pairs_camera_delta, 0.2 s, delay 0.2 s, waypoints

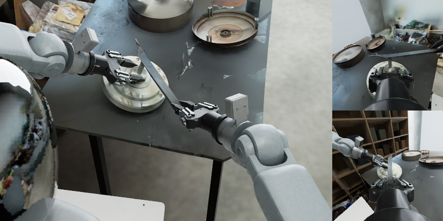R 27 -15 1205, -56 -31 77, 83 -27 49, 22. L -75 -102 1324, 68 9 72, 37 81 -45, 47. Camera 1033, -1 -65 -76

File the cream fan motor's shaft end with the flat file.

R: position x=-30 y=-43 z=+28 rotation rx=-0.4 ry=+0.1 rz=-0.2 grip=-22 | L: position x=+0 y=+1 z=+0 rotation rx=-0.4 ry=-0.2 rz=-0.5 grip=-45
